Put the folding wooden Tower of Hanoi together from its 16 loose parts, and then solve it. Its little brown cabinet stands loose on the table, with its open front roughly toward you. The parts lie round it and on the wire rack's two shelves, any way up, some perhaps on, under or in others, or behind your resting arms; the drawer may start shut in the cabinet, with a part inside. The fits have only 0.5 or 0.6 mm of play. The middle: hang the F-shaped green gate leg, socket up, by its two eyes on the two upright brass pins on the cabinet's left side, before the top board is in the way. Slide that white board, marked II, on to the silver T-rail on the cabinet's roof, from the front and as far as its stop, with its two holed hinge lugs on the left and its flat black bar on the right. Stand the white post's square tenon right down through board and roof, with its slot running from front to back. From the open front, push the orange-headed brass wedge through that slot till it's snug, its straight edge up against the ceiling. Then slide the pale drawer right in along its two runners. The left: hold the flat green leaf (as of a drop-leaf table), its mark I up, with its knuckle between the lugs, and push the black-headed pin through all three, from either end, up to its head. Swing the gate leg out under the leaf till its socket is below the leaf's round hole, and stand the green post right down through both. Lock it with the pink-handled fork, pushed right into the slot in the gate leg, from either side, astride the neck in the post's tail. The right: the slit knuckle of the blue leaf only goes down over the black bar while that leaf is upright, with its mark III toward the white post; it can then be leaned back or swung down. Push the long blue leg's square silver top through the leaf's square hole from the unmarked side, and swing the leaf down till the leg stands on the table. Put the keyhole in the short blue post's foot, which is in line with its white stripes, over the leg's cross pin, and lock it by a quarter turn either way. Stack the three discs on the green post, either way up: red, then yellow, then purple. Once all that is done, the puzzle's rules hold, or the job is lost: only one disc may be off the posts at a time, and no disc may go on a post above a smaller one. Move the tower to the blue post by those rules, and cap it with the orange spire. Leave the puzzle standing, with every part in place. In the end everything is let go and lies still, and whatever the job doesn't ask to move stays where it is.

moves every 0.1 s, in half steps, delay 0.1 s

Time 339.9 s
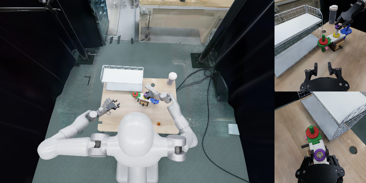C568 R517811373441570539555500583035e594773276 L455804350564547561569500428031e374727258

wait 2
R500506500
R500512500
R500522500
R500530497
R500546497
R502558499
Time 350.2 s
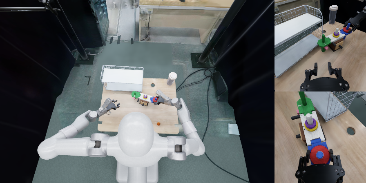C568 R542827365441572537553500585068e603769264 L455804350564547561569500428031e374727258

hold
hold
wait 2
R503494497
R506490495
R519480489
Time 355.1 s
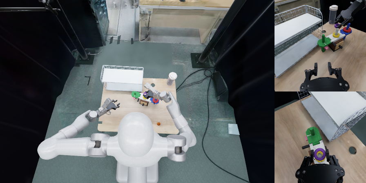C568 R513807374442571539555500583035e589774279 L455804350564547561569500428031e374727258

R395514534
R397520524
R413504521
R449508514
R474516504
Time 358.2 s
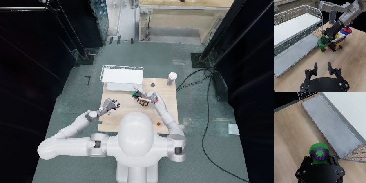C568 R492827380441571539555499584049e572778285 L455804350564547561569500428031e374727258

hold
hold
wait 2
R505494496
R509488495
R522474486
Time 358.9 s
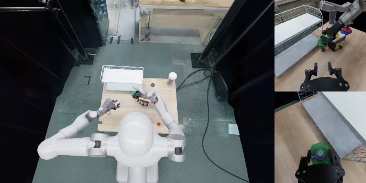C568 R492826379441571539555499584052e574778284 L455804350564547561569500428031e374727258

R533464480
R551454480
R565450481
R598464482500498500511
R621482478500498500511
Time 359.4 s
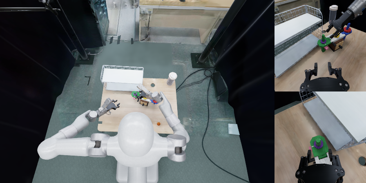C568 R505814374439570538553500585056e584776280 L455804350564547561569500428031e374727258

R615512478500500497508
R586532471499498496500
R542536478
R512530490
R499516496
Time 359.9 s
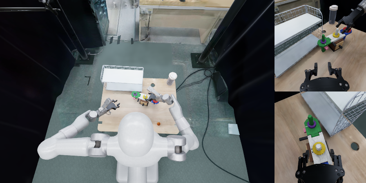C568 R522819370441571537553499585063e595773273 L455804350564547561569500428031e374727258

R497506497
hold
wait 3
R492512506
R483522511
R475524514
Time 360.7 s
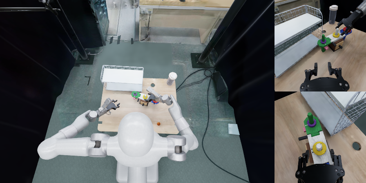C568 R520823370441571537553500585063e594774273 L455804350564547561569500428031e374727258

R476522515
R482516513
R488510508
R494502505501500502460
R498500501501500502460
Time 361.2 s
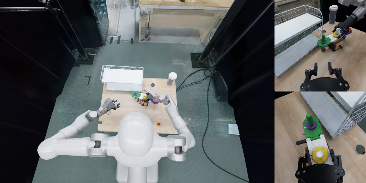C568 R516827373440571537553500585052e590775275 L455804350564547561569500428031e374727258

R501500502500500500460
R500500500500500500460
R500498500500500500460
R500500500500500500460
hold
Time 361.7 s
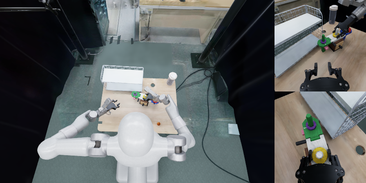C568 R517827373440571537553499585046e590775275 L455804350564547561569500428031e374727258

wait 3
R500492500
R500486500
R501466502
R501448502
R501430502
R501422502
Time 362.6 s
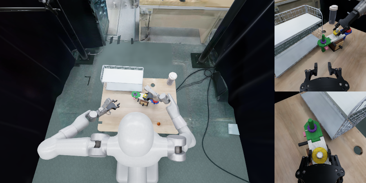C568 R517818372441571537553500585046e593774276 L455804350564547561569500428031e374727258

R519428494500500503490
R535438486497498503490
R579472475496498501490
R608496466496498501490
R610518469497502497490
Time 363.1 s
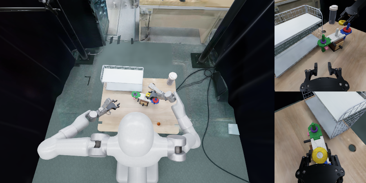C568 R529806368437570534551504586046e600769273 L455804350564547561569500428031e374727258

R593522476503504495490
R552524484
R526526491503502497490e499506474
R507514496e493510485
R500506494
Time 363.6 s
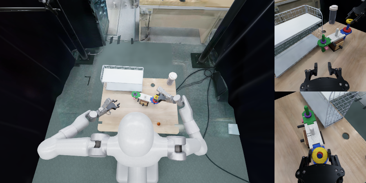C568 R541811365440571538553499585046e606766264 L455804350564547561569500428031e374727258

hold
hold
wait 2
R501504502
R503512500
R503522500
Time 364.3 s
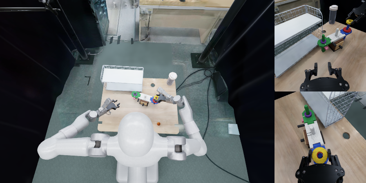C568 R542812365440570538553499585046e606767263 L455804350564547561569500428031e374727258

R500530500
R499544498
R499556498
R497548497
R499532498
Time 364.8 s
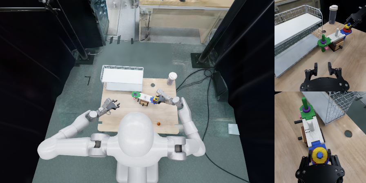C568 R542822365440571538553499585046e604768263 L455804350564547561569500428031e374727258

R500514500
R500506500
hold
hold
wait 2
R500500500499500498518
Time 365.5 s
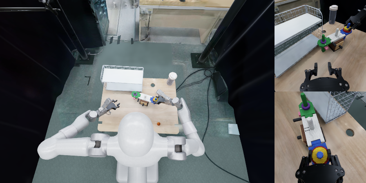C568 R542824365440571537553500585046e603769263 L455804350564547561569500428031e374727258

R500500500499500498518
R500498500500500500516
hold
hold
hold
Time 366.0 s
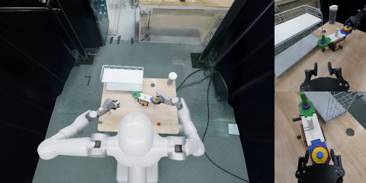C568 R542824365440571537553500585063e604769263 L455804350564547561569500428031e374727258

hold
R505494496
R509488495
R521476487
R531466481
R536452477
R535442476
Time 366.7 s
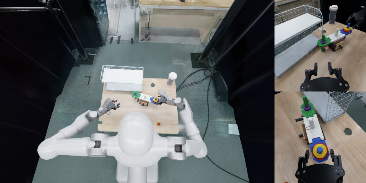C568 R547814361440571537553500585063e605767261 L455804350564547561569500428031e374727258

R484436506502504512500
R436436533504508523500
R394454548505508522490
R380474550503508513490
R365498539500504503493
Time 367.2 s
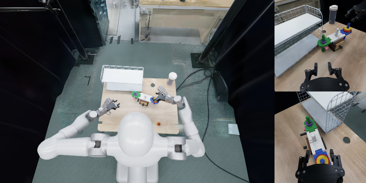C568 R531805368435563542558505581055e600770265 L455804350564547561569500428031e374727258

R365512533499500493500e414542565
R372532522498496486500
R378542517499492483500
R406550517498494488500
R430546526
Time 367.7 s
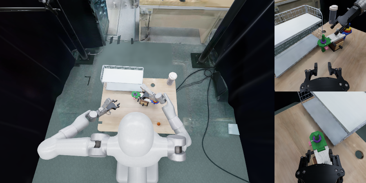C568 R503815373442571540556500583054e583778277 L455804350564547561569500428031e374727258

R460538521
R473524512
R490510506
R496502501
hold
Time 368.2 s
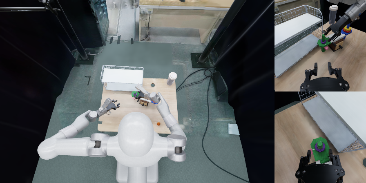C568 R497821376441571540556501583054e576779281 L455804350564547561569500428031e374727258

hold
R492510509
R483522514
R476526515
R476524515
R482516513
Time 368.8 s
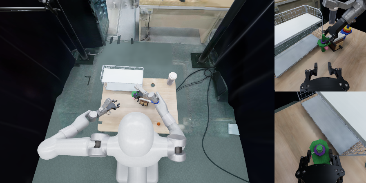C568 R493826379442571540557500583054e573779283 L455804350564547561569500428031e374727258

R488510508
R495504504500502500460
R498502501500502500460
R500502500500500500460
R500500500500500500466
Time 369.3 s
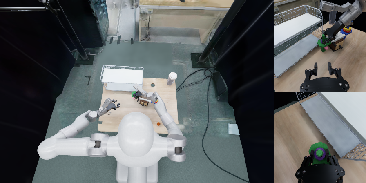C568 R492827380442571540557500582035e571779284 L455804350564547561569500428031e374727258

R500500500500500500466
R500500500500500500466
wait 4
R500494500
R500488500
R500468500
R501450502
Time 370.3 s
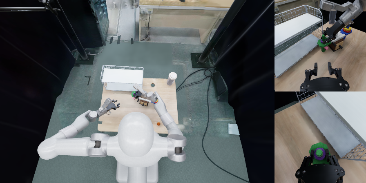C568 R492824380442571540557501582035e571779284 L455804350564547561569500428031e374727258

R500432503
R500424503
R517428496
R535436486
R580468477
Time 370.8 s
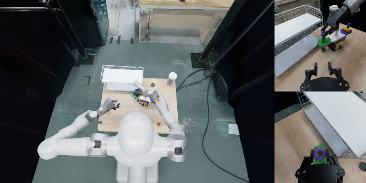C568 R495807378442571540557501582035e577777284 L455804350564547561569500428031e374727258

R613494469
R637512470
R637510467
R633510465
R629512464
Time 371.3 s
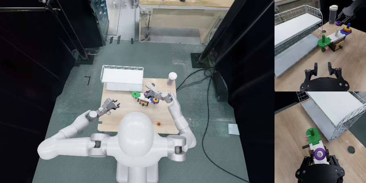C568 R527806370441570540557500582035e596772271 L455804350564547561569500428031e374727258

R605518463e548478436
R586522466e532484442
R548526473
R525526484
R508516491
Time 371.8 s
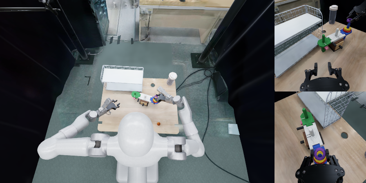C568 R542810364442570540557500582035e604769262 L455804350564547561569500428031e374727258

R506506498
hold
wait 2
R503506503
R504510505
R503516503
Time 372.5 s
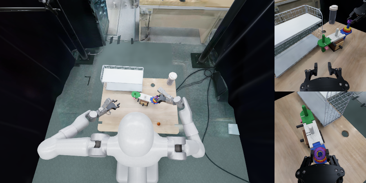C568 R543812364442571540557500582035e604769261 L455804350564547561569500428031e374727258

R498520501
R497532500
R497542497
R497536497
R497526497
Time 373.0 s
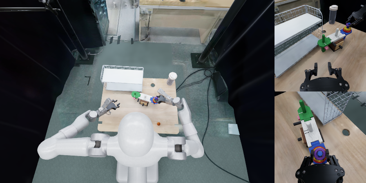C568 R543819365442571540557500582035e602770260 L455804350564547561569500428031e374727258

R497514500
R499506498
hold
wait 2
R499500498502500499519
R499500498502500499519
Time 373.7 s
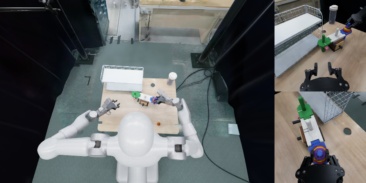C568 R543820364442571541557500582036e602770260 L455804350564547561569500428031e374727258

R500500500500500500516
R501500502
hold
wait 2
R503494497
R506490495
